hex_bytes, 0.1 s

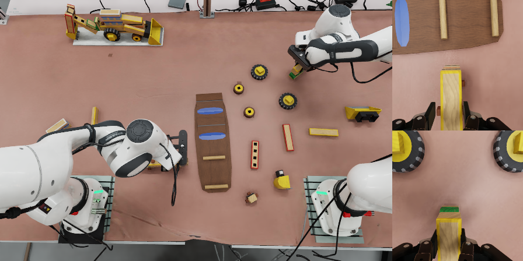R 474 995 645, -1 100 1, -59 -1 81, 32. L -125 929 193, 11 99 0, 1 0 -100, 44. Camera 1057, -2 95 31, 100 3 0

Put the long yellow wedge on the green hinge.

800800800800800800FFE80080080080080080081C
